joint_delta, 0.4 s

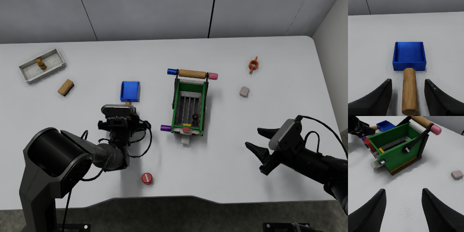R joints -17 67 -18 -99 -47 53, 247 -210 152, 58 63 -52, 73 -68 0, 46. L joints -34 119 -36 -43 -51 15, 384 159 31, 87 -3 -50, -3 -100 0, 45. Camera 9 2 853, 40 0 -92, -1 -100 -1

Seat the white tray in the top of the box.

R500500500500500500501 L477471524470495504499
